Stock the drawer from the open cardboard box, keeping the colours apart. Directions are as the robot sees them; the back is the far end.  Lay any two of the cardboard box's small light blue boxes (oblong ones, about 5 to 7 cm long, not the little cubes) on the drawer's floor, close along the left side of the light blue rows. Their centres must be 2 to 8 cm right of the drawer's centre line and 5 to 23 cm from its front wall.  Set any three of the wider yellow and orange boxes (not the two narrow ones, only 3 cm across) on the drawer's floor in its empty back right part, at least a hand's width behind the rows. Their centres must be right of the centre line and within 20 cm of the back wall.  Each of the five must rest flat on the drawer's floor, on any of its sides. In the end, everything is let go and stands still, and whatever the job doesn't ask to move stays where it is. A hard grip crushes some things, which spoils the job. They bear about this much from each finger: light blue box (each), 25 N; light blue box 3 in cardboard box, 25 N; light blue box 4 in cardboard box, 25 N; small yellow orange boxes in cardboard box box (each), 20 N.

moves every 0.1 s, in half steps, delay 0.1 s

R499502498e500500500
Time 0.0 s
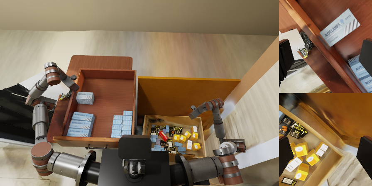C557 R612804402500595530578481560072e647782331 L395727410501595530575519437072e347716375

R494510493496506501500e496502499 L504504499
R491516490495514504500e494504500 L504506499
R488520487493518504500e493504498 L502504499
R487526483492522502500e489506499
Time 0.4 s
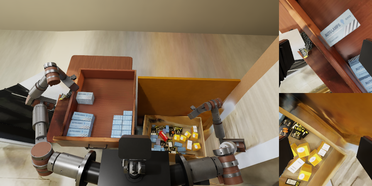C557 R611806401502596528583483552072e647782330 L395727410501595530575519437072e347716375

R484530480493528504500e489508497 L502502499
R478532475491532505500e489508497 L504502499
R479534473490534503500e487506500 L502502499
R479536473492536500500e487508498
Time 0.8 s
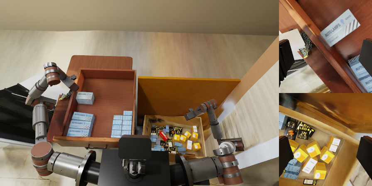C557 R608813396506597523594487531072e645783330 L395727410501595530575519437072e347716375

R478536469492538500500e485508498
R476534468494538500500e484508496
R478534469496538499500e484508496
R480534466496538499500e486508496
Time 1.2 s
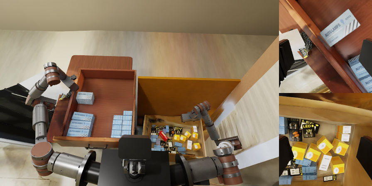C557 R603820390512598517599487501072e642785329 L395727410501595530575519437072e347716375

R482532468495538497500e487506498
R481528470497536497500e485506500
R483524472501532496500e487506498
R486524473501530496500e489506497
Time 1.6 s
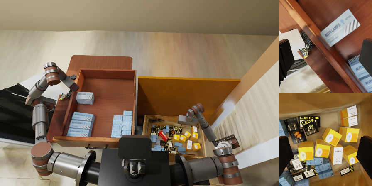C557 R600826384519597512595485472072e640786329 L395727410501595530575519437072e347716375

R486522475499528496500e489504499
R489516478501522496500e491504498
R491512482501518498500e493504498
R494510487499512498500e493502498
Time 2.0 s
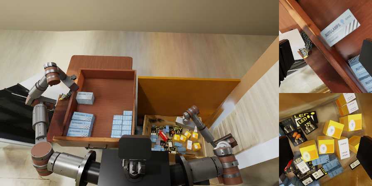C557 R598829379524597509588483455072e638787329 L395727410501595530575519437072e347716375

R496508493499506498500e496502499
R496504495e498502499
R497502497
R497502497
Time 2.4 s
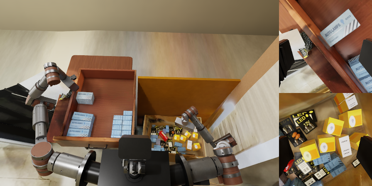C557 R598830379525596509586482453072e638787329 L395727410501595530575519437072e347716375

R499502496
R499502498
hold
R497502497
R497504497
R499504496
hold
R497504497498502501500e498502501
R495508497498508501500e494502502
R493512496498516501500e488502503
R488518493498522499500e483504505
R485522492498528499500e479504506
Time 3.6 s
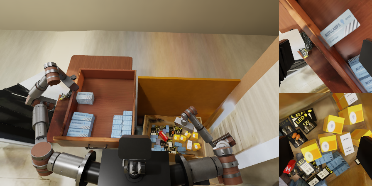C557 R597832378526596507582482445072e636787329 L395727410501595530575519437072e347716375

R484526488499532496500e477504507
R481528487500536494500e473504508
R480530487500538494500e470504511
R480532487502540491500e466504512
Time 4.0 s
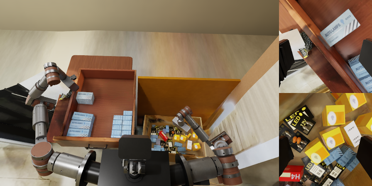C557 R594838376531595499560480423072e631788331 L395727410501595530575519437072e347716375

R479530485503542489500e464502513
R478530483504542486500e464502513
R481528485506542484500e464500513
R483526484508540483500e466500512
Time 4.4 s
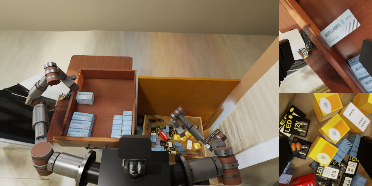C557 R590844374539592492529480406072e624788334 L395727410501595530575519437072e347716375

R485524486510538485500e468500512
R486520487512534484500e467498510
R488516489511532482500e468498512
R489514491512530484500e470498511
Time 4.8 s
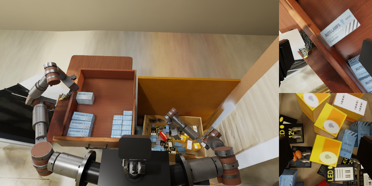C557 R588849372548587489499488401072e617788336 L395727410501595530575519437072e347716375

R491512492513524486500e473498508
R493510492511520486500e477498507
R494508493507516490500e481498506
R494506495506512492500e487498504
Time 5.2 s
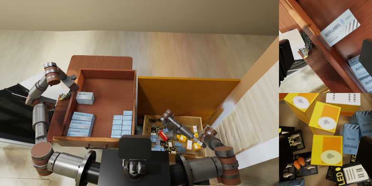C557 R587850371554583489483498401072e613787338 L395727410501595530575519437072e347716375

R496504495503508497500e492500502
R496502495e498500499
R499500496
hold
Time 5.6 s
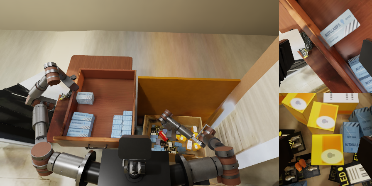C557 R587851371556582489479501402072e611787339 L395727410501595530575519437072e347716375

R497502497
R497502497
R496502495
R498502494
R499500496
hold
R497502497
R499502496
R499502496
R497502497
R496500495
R491510492498500499495
R485520492498500499495
R490514493498500499495
R496516495
R501524496
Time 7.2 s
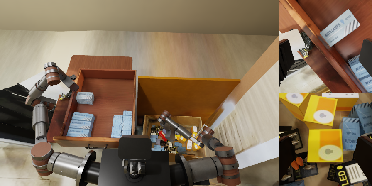C557 R585854371557582488479501402066e609787338 L395727410501595530575519437072e347716375

R502528493
R504528493
R500516494
R498510494e492510486
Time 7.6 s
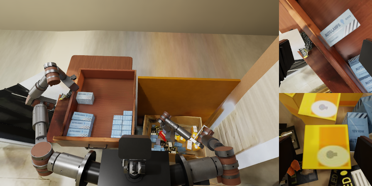C557 R586859370557581488478501402066e609788337 L395727410501595530575519437072e347716375

R501512496e491510484
R498508494498500501495
R498502494498500501495
R498502494498500501495
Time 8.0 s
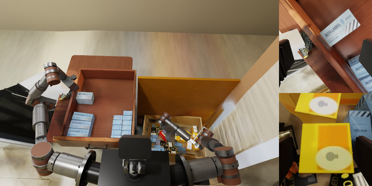C557 R587860370557581488479501402062e608789335 L395727410501595530575519437072e347716375

R498502494498500501495
R496502495498500501495
R497502497498500501495
R499500496498500501495
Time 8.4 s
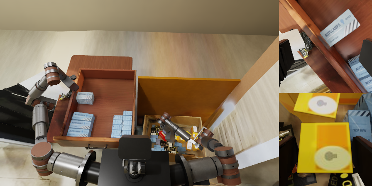C557 R586860370557582489479501402055e608789335 L395727410501595530575519437072e347716375

R499500496498502501495
R499502496498502501495
R498502494498500501495
R496502495498500499495
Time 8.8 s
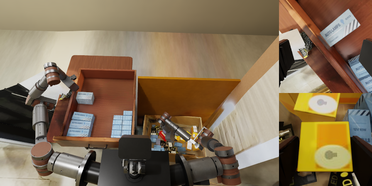C557 R586860370556582488478501402049e608789335 L395727410501595530575519437072e347716375

R497502497498500499495
R497500497500500500495
R498500494500500500495
R498496494498500501508
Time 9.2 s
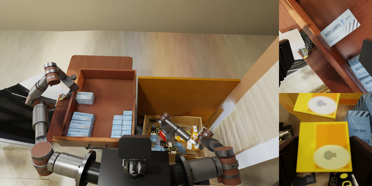C557 R586860370557581488479501402048e608789335 L395727410501595530575519437072e347716375

R499490496
R499482496
R499476496
R497474497
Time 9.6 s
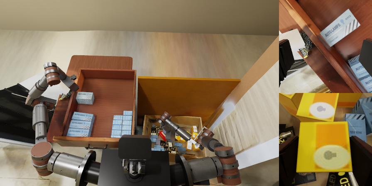C557 R586857370557582488479501402048e609789336 L395727410501595530575519437072e347716375

R497486497
R499486496
R499478496
R499474498
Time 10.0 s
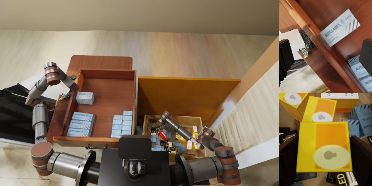C557 R586852369557582488479501402048e610788337 L395727410501595530575519437072e347716375

R499474496
R497474497
R499474498
R499474498
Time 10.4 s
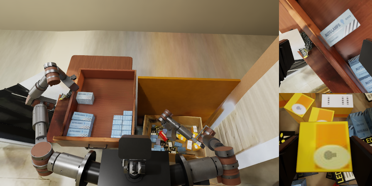C557 R587846369557582488479501402048e611787338 L395727410501595530575519437072e347716375

R499476496
R499490496
hold
hold
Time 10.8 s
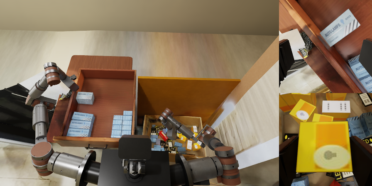C557 R587843369557582488479501402048e612787339 L395727410501595530575519437072e347716375

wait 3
R488494503499498504500e494498502
R457478517496494516500e484496509
R419456530494486531500e470492517
R386428544497476547500e459486523
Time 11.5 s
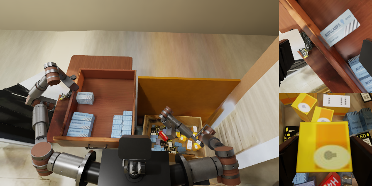C557 R578838373547588489485495401048e607785341 L395727410501595530575519437072e347716375

R361400553500468556500e448482528
R350370557505460561500e437474533
R352342556511452566500e433468534
R361320551520446567500e430464533
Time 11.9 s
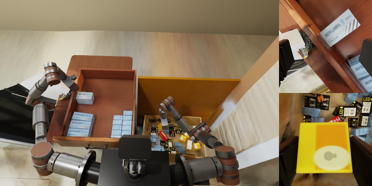C557 R546811384504600499520499402048e595780347 L395727410501595530575519437072e347716375

R376306541529444564500e430460531
R398298528538446560500e432456531
R420300517543450554500e437454527
R442314507545454545500e440454524
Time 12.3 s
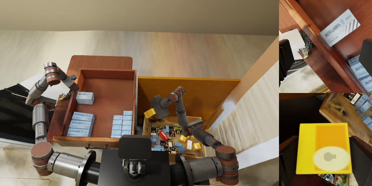C557 R523768391456588517551540424048e582772353 L395727410501595530575519437072e347716375

R462340497544462537500e449460517
R477372492538470530500e460468512
R488406493529480521500e472474510
R493446496518490511500e483484505
